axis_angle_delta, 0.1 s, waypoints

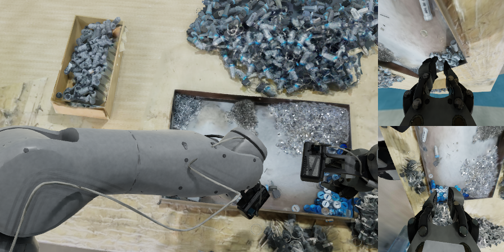R 399 -243 133, 3 34 -94, 100 -10 0, 26. L 385 9 71, 12 16 -98, -83 56 -1, 13. Camera 194 18 890, 35 4 -94, 12 -99 0

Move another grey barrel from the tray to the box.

right position: 0.0 0.0 0.0; rotation: 0.40 0.74 -0.55 0.1; gripper: 2.7
left position: 3.0 5.3 0.8; rotation: -0.31 -0.34 0.89 4.9; gripper: 0.0
